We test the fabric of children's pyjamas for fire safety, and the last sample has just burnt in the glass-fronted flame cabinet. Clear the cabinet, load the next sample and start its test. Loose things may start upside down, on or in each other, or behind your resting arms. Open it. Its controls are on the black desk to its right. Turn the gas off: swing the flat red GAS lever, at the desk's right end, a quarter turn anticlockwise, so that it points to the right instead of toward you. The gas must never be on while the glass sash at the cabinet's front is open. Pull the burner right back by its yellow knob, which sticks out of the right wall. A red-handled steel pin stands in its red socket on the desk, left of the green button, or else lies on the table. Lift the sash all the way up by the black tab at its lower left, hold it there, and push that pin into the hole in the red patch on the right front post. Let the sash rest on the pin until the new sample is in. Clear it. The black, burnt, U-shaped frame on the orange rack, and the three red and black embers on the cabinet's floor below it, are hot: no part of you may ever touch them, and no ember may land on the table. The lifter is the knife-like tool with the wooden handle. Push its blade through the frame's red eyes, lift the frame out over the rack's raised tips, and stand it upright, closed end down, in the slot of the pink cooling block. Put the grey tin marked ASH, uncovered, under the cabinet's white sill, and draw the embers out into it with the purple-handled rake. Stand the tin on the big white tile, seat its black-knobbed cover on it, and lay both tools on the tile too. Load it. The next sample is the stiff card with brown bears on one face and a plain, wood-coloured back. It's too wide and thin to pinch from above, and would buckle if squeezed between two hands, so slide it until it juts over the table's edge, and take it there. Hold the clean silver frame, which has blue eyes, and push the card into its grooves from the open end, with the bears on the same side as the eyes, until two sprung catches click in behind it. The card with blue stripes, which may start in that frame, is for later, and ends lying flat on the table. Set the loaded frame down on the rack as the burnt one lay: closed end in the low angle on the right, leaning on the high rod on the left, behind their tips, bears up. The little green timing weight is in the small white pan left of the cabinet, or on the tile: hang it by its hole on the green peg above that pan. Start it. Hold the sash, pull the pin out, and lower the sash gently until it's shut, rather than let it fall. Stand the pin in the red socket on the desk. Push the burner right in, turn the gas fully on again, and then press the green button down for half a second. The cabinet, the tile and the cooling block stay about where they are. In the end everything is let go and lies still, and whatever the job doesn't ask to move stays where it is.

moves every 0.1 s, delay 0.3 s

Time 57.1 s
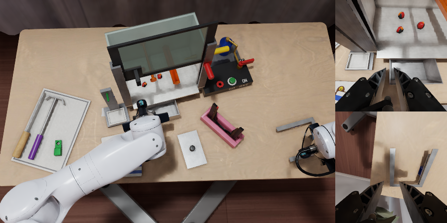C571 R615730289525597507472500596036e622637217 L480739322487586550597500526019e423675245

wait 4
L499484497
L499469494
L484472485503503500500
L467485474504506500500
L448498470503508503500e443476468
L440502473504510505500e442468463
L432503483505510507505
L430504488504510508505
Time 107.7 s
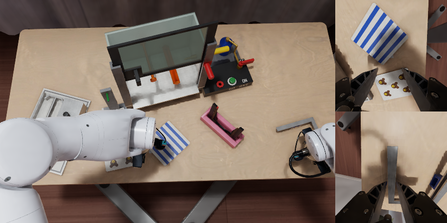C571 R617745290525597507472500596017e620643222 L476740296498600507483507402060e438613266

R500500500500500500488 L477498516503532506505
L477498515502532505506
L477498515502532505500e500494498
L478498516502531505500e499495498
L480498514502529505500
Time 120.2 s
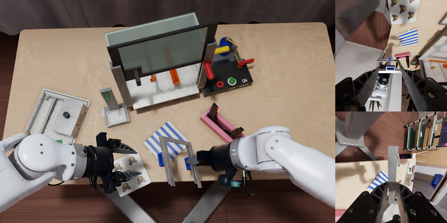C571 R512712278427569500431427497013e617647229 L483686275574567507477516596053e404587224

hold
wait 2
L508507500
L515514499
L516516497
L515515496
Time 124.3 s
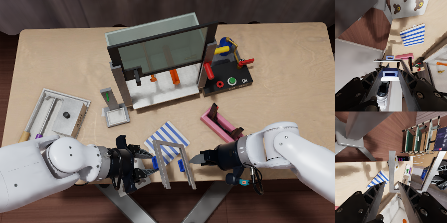C571 R517708278426567497433426496029e618646226 L493696276572569508474517595034e409590236

L488485516500477523490
L490484520503476522490
R490510495501503505500 L494479527502474515490
R480520490502506511500 L497475536502472509490
R472534476501509515500 L499473540495472503490
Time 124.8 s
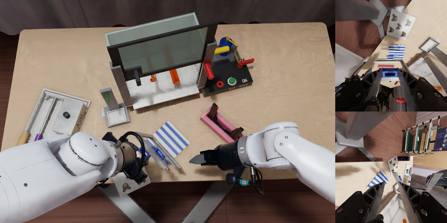C571 R517708277426567497433426496029e618646226 L484692283536590524432509572034e420578232

R467541470502511518500 L501475536487474498490e516501511
R464544464501510519500 L499481530490480499490e513503512
R464545465500510520500 L499489519494486501490
R462544468500511520495 L500496508497494502490
R459545471500511520495 L500498504
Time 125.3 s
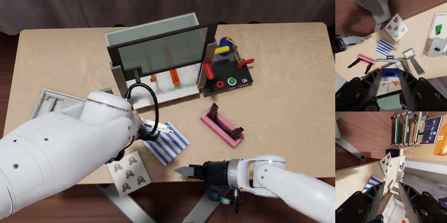C571 R504719271412545514454411498029e616654223 L481681299514596523405507529034e434571233

R456542479501509519500
R455540486501509517500
R463529493501507513500
R471521495500505509500
R484510499500503504500
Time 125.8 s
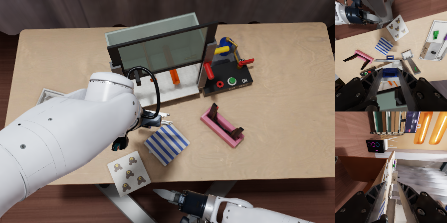C571 R486739261406510534489401500025e603678220 L481679302511597520402507520034e438571235

R493504499
hold
hold
hold
hold
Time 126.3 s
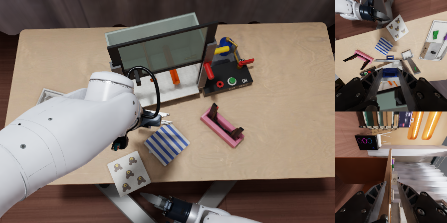C571 R477745259408500539500400500025e590690218 L481679302511597520402507520034e438571235

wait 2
R492500503
R484501507
R481499509500499500500
R482499509
R484499508
R485499507
R491499505501500501475
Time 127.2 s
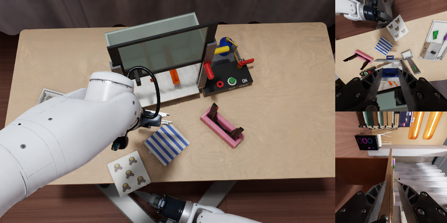C571 R472746261408501539499400501025e586692219 L481679302511597520402507520034e438571235

R497499503501500501475
R500500501500499500489
hold
hold
hold
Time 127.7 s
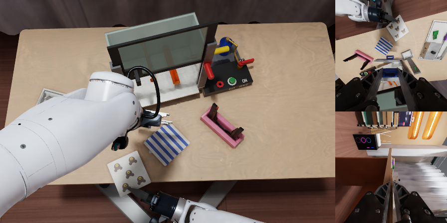C571 R467746263408500539501400500004e582693220 L481679302511597520402507520034e438571235

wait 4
R500485499
R501471499
R515464498507496494497
R529465498513493489497
R546466500520490483497
R555468500524489478497
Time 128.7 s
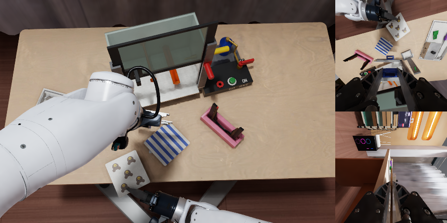C571 R468739262407501537498400499003e588689221 L481679302511597520402507520034e438571235

R561468507525490476497
R560468509525490476497
R559468515525490475497
R559468519525491475497
R557467524525490475497
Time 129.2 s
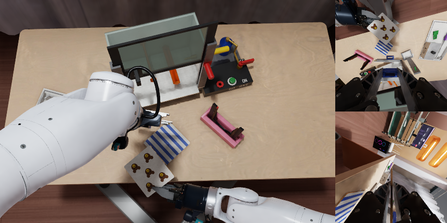C571 R491722263405521523471414458003e611665223 L481679302511597520402507520034e438571235

R555468526524490474497
R551466531524488475497
R548466534523486476497
R542466541523485477497
R537466546523483478497
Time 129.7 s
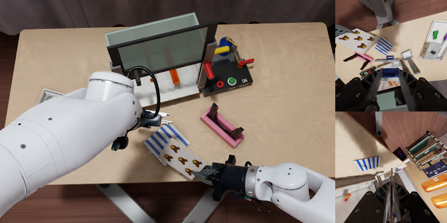C571 R518708273417552520456460420003e622638214 L481679302511597520402507520034e438571235

R519472542518485485497
R503479536513489492497
R487489522507493497497
R479495513502497499497
R484499505
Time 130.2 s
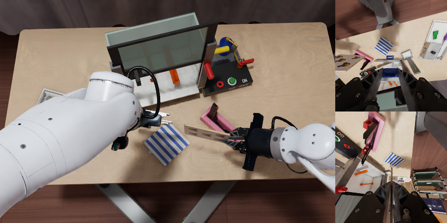C571 R535694292433571522476507403003e622634214 L481679302511597520402507520034e438571235

R493498502
hold
hold
hold
R497500502
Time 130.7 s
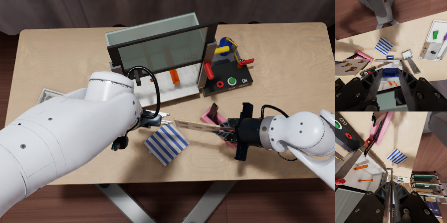C571 R530692296434572522480511403003e621638222 L481679302511597520402507520034e438571235

R494501502501501501497
R493501501
R492502498
R492501499
R491501500
R494501500
R497500499
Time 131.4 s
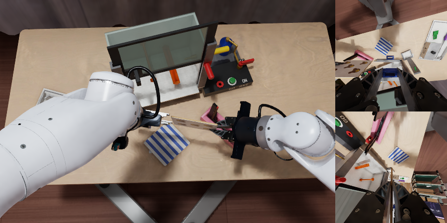C571 R528692298434571524479513403003e620639223 L481679302511597520402507520034e438571235

hold
hold
R499501501499499501497
R499501503
R498501503
R496501503
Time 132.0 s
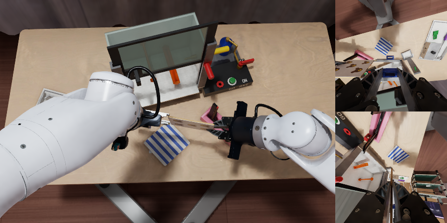C571 R526692298433571523479512403003e620640224 L481679302511597520402507521034e438571235

R495501502
R494501502
R494501502
R493501502
R495500502
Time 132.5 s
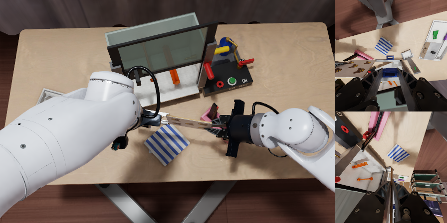C571 R524693299433571522480511403003e619641226 L481679302511597521402507520034e438571235

R498500501
hold
hold
R494501502
R487501503
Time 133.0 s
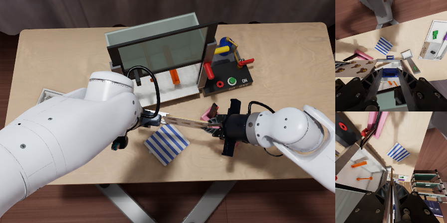C571 R522693299433571522480511403003e618642228 L481679302511597521402507520034e438571235

R482500504
R481500504
R480501504
R479501504
R478501504
R477501505
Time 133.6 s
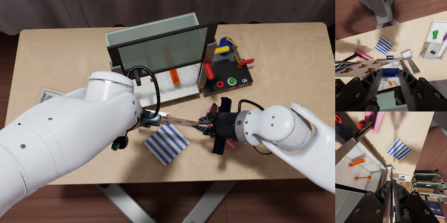C571 R516693301433571522480511403003e615645233 L481679302511597521402507520034e438571235

R477501505
R477501505
R477501504
R477501504
R482500503
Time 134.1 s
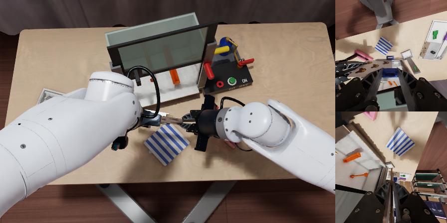C571 R505694303433571522480511403004e610649241 L481679302511597521402507520034e438571235

R486500503
R489500502e494496510
R490500502e495495509
R495500501
R497500500
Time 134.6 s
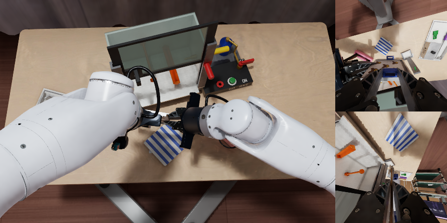C571 R497695305433571522480511403003e605652247 L481679302511597520402507521034e438571235

hold
hold
R499500500500500500517
R499500500500500500517
R500500499499500500512
hold
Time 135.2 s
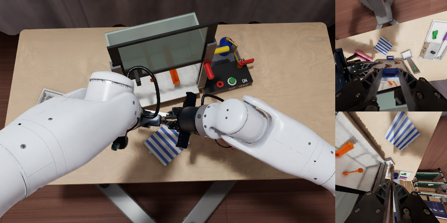C571 R495695305433571522480511403005e604651248 L481679302511597520402507521034e438571235

hold
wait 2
R511494497
R522487493
R526484494
R524486495
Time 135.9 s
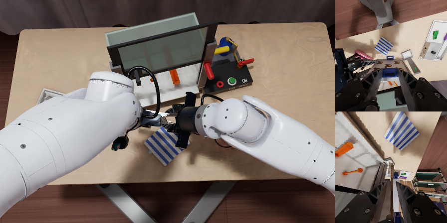C571 R495695304433571521480510403019e604651248 L481679302511597520402507520034e438571235

R514492498
R505497500
R500498500
hold
R507498503496504506500 L500518501502494491490
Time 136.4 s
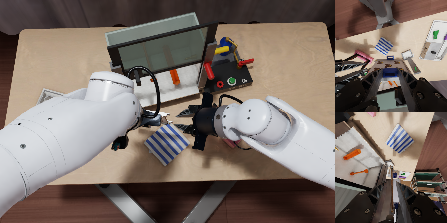C571 R504690302433571522480510403019e610646241 L481679302511597520402507521034e437572235

R513497506491509511500 L501535501504488482490
R525500512485515515500 L503547490503484475490
R528500513482518519500 L510548485504481471490
R532502516481520519507 L516543477503480470490
R532502514480519519507 L521538472503481469490e460556522
R532501514481519520506 L525530472503481469490e464566523
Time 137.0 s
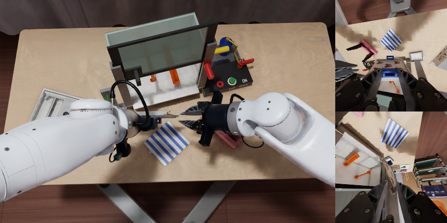C571 R509687305423561520466488407019e613647236 L484691303533588535406533505034e426580239

R532502515481519520500 L526526471501480469490
R531503514481518519500 L526519476501480469490
R531502514481518519500 L524517478500480470490
R531502513481518519505 L520513485499479470490
R531502513481518519505 L516510491498478470490
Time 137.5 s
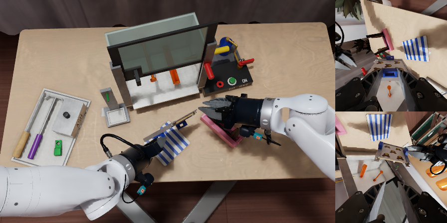C571 R523685313412538529453441434028e617646227 L496705295557554562441580484034e409611249

R529502512482517518500 L510507498498477471490
R528503511482517517500 L508505502498477471490
R521503508486513513500 L504503508498476472490
R515504505491508509500 L502502512497475472490
R508504502495504504500 L499500517497474473490
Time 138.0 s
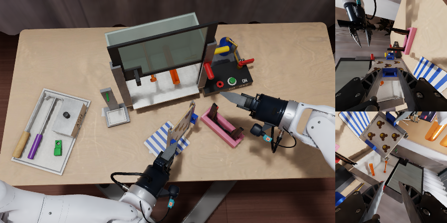C571 R536683320414520547466409476032e619645222 L505707292548521585500597476034e407655245

R504504500 L496499520498474473490
R501502499 L494497523498476476490
L493497523497478479490
L496496521499484486490e531526477
L500498518500489492490e526520480
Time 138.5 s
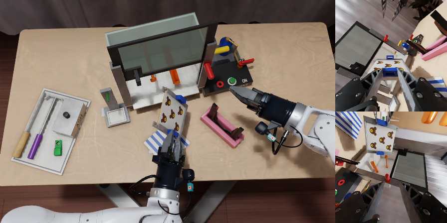C571 R541683323417517553475404490032e620644220 L503706301511506599555583489034e420684232

L498503509498494496490
L500500503
hold
hold
hold
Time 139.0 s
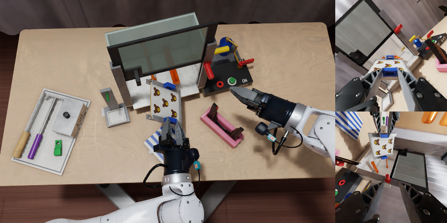C571 R541684323417517553474404491032e620644220 L502705309491507599570571501034e433694225

L501499507501498500490
L503498514501496500490
L504497521500495500490
L504497526500495500490e522505501
L504497530501494500490e525504502
L502501530500493500490
L502499532500494500490
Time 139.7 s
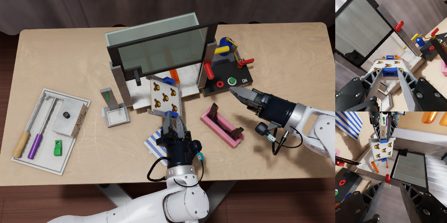C571 R541684323417517553474404491032e620644220 L502705316486507599570571505034e438694227

L501497533501494500490
L500497533501493500490
L499497533501493500490e526494511
L497496532501494500490e523494510
L495499529500495499490
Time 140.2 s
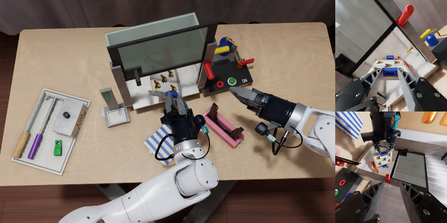C571 R541684323417517553474404491032e620644220 L502706331475507597569572513034e449694232

L496498523500497500490
L497497518
L499500512
L499503508
L500506504
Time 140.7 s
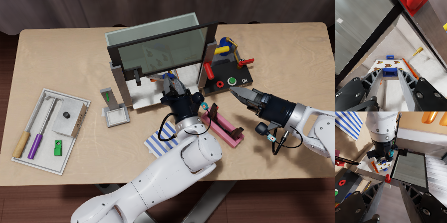C571 R541684323417517553474404491032e620644220 L500706345467507594568572518034e458690238

L501507501
L502506500
L502505500
L501503500
hold
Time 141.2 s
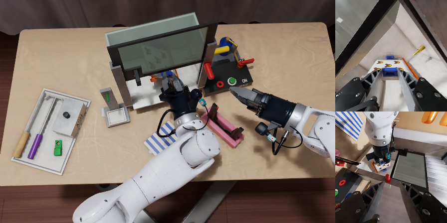C571 R541684323417517553474404491032e620644220 L499709348467507594568571518034e460689240

hold
hold
L501501500500500500514
L501500500500500500513
L500500500500500500510
hold
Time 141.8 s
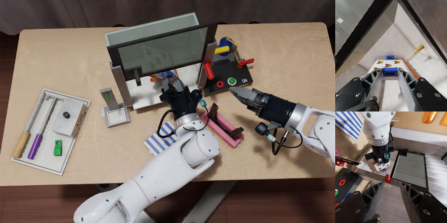C571 R541684323417517553474404491032e620644220 L499709348467507594568571519034e460689240

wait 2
L503499491
L505499482
L508500473
L509500468
L510500469
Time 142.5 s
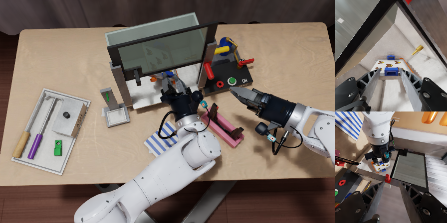C571 R541684323417517553474404491032e620644220 L500709346467506594568571519045e460690238

L509501472
L504501484e503507484
L501501494e503504490
L499502499
hold
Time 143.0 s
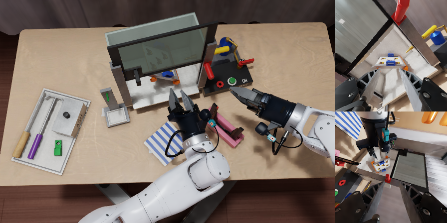C571 R541684323417517553474404491032e620644220 L505708332467506594567571519045e460694231

hold
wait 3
L484509494498506496500
L469518487497512492500
L452524479493515491500
L447525474489516489500
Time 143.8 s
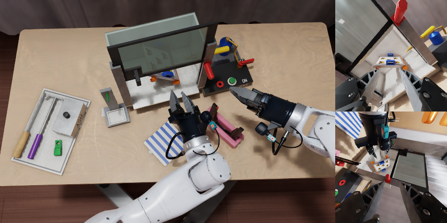C571 R541684323417517553474404491032e620644220 L505709331469507595569570517045e457695228

L442519471485514489500
L440515470481512490500
L440508469478509490495
L438506468476506492495
L438502470473502493495
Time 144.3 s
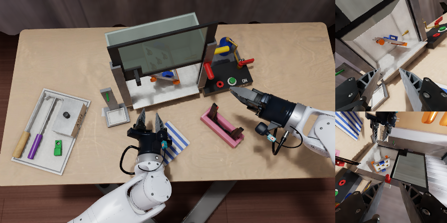C571 R541684323417517553474404491032e620644220 L482721318499531595583553484045e419689215

L437501472471498494500
L436498477472494496500
L434499479471490499500
L433501485471485499500
L432502492473481500500
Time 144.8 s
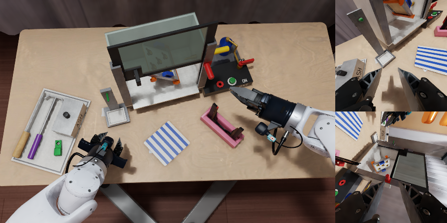C571 R541684323417517553474404491032e620644220 L454726300514573567590519460039e391663204

L434505500477477502500
L439507505480475502500e500490523
L455507507486480501500e500486524
L461502509492484504500
L481500505496492502500
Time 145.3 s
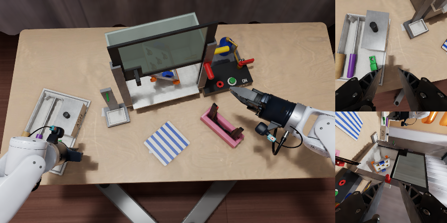C571 R541684323417517553474404491032e620644220 L421730290504597523599499488039e386652205

L496500503
hold
hold
hold
hold
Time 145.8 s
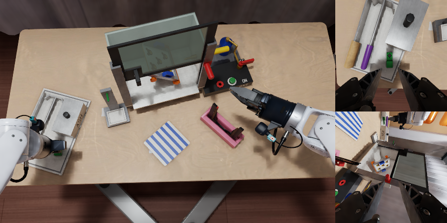C571 R541684323417517553474404491032e620644220 L410732291499599512600500506039e386649212

L499511501
L498521503500499500500
L500524501
L501521500
L501517500e501500506
L501516500e501497506
L499507502501500501473
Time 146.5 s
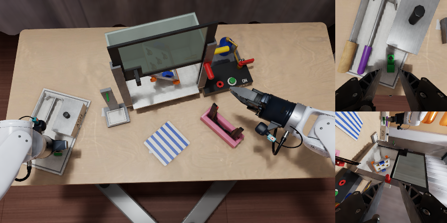C571 R541684323417517553474404491032e620644220 L409739293499599512600501507039e388652214

L499501501501500500473
L501500500500500500485
L499500500500500500491
L500500500500500500491
L500500500500500500491
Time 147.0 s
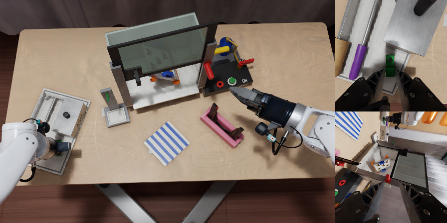C571 R541684323417517553474404491032e620644220 L409744293499599512600500507022e388652215

hold
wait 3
L500486500
L501473499501500501490
L508475496511502507490
L517484489519505511490
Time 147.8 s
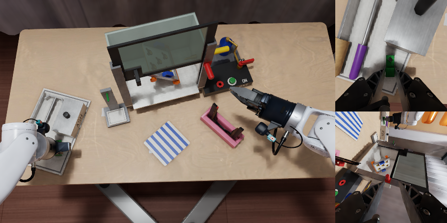C571 R541684323417517553474404491032e620644220 L409743292499599512600500507022e388651214

L531491478523506511490
L537491478528505511490
L545486482529504507490
L549482487529503502490
L550478500530500498490
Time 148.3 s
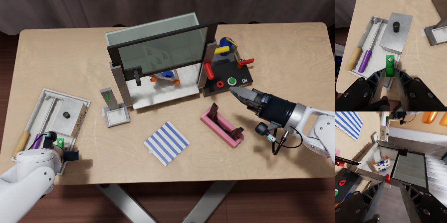C571 R541684323417517553474404491032e620644220 L416732291483588544599516506022e385645207

L551478506530498495490
L548478517531497495490
L546482523530497495490
L541485531531497496490
L538488535531497497490
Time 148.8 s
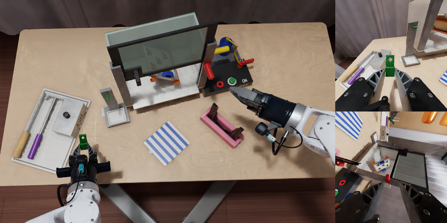C571 R541684323417517553474404491032e620644220 L439717295477545586597515517022e389657207

L528495532524498499490
L520498529519499500490e537533504
L508501526512499501490e526523498
L499507522504498500490
L498502513
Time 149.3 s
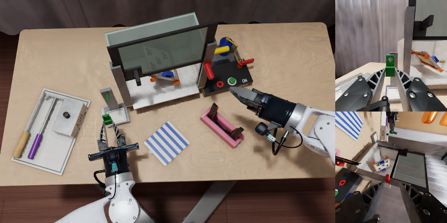C571 R541684323417517553474404491032e620644220 L456709312475495597597501525022e406681215

L500499505
hold
hold
hold
L499500505
